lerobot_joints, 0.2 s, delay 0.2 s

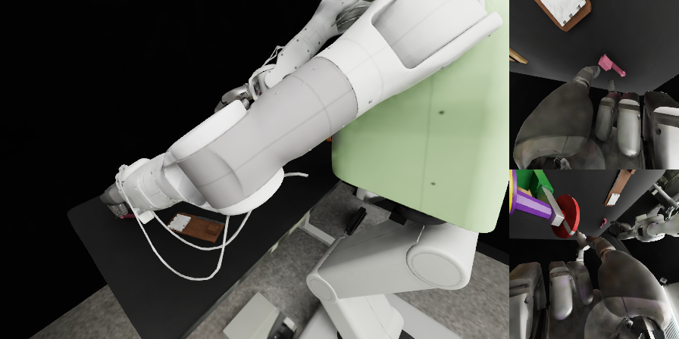R joints 114 -6 -46 83 -33 -31 -22, 508 98 215, 6 50 -87, -99 13 0, 15, tips -42 -84 194, -41 -106 195, -24 -79 96, -4 -83 91, 16 -88 80. L joints 55 -55 21 58 -91 -5 -12, 532 444 71, 23 -15 -96, 79 60 10, 29, tips -45 75 197, -44 112 197, -25 76 99, -5 79 94, 14 82 85. Camera -67 610 564, 53 -62 -57, -76 -65 0
{"right_j1.pos": 114.1, "right_j2.pos": -5.8, "right_j3.pos": -46.3, "right_j4.pos": 83.2, "right_j5.pos": -33.2, "right_j6.pos": -31.4, "right_j7.pos": -22.0, "right_grip.pos": 16, "right_thumb_x.pos": -42.2, "right_thumb_y.pos": -83.6, "right_thumb_z.pos": 194.2, "right_index_x.pos": -41.1, "right_index_y.pos": -106.2, "right_index_z.pos": 195.0, "right_middle_x.pos": -23.9, "right_middle_y.pos": -78.6, "right_middle_z.pos": 96.1, "right_ring_x.pos": -4.3, "right_ring_y.pos": -82.7, "right_ring_z.pos": 90.8, "right_little_x.pos": 16.3, "right_little_y.pos": -88.3, "right_little_z.pos": 79.6, "left_j1.pos": 54.9, "left_j2.pos": -54.8, "left_j3.pos": 20.7, "left_j4.pos": 58.4, "left_j5.pos": -91.5, "left_j6.pos": -5.2, "left_j7.pos": -11.5, "left_grip.pos": 31, "left_thumb_x.pos": -44.6, "left_thumb_y.pos": 75.0, "left_thumb_z.pos": 196.9, "left_index_x.pos": -43.6, "left_index_y.pos": 112.4, "left_index_z.pos": 196.6, "left_middle_x.pos": -24.8, "left_middle_y.pos": 76.3, "left_middle_z.pos": 99.4, "left_ring_x.pos": -4.7, "left_ring_y.pos": 78.7, "left_ring_z.pos": 94.2, "left_little_x.pos": 14.1, "left_little_y.pos": 82.2, "left_little_z.pos": 84.5}

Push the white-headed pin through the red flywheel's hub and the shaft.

{"right_j1.pos": 113.4, "right_j2.pos": -5.5, "right_j3.pos": -46.6, "right_j4.pos": 82.6, "right_j5.pos": -33.5, "right_j6.pos": -31.8, "right_j7.pos": -21.7, "right_grip.pos": 0, "right_thumb_x.pos": -42.2, "right_thumb_y.pos": -83.5, "right_thumb_z.pos": 194.3, "right_index_x.pos": -41.1, "right_index_y.pos": -106.2, "right_index_z.pos": 195.0, "right_middle_x.pos": -23.9, "right_middle_y.pos": -78.6, "right_middle_z.pos": 96.1, "right_ring_x.pos": -4.3, "right_ring_y.pos": -82.7, "right_ring_z.pos": 90.7, "right_little_x.pos": 16.3, "right_little_y.pos": -88.3, "right_little_z.pos": 79.6, "left_j1.pos": 54.9, "left_j2.pos": -54.8, "left_j3.pos": 20.7, "left_j4.pos": 58.4, "left_j5.pos": -91.5, "left_j6.pos": -5.2, "left_j7.pos": -11.5, "left_grip.pos": 33, "left_thumb_x.pos": -44.4, "left_thumb_y.pos": 75.5, "left_thumb_z.pos": 196.7, "left_index_x.pos": -43.4, "left_index_y.pos": 111.7, "left_index_z.pos": 196.4, "left_middle_x.pos": -24.8, "left_middle_y.pos": 76.3, "left_middle_z.pos": 99.4, "left_ring_x.pos": -4.8, "left_ring_y.pos": 78.8, "left_ring_z.pos": 94.1, "left_little_x.pos": 14.1, "left_little_y.pos": 82.2, "left_little_z.pos": 84.5}
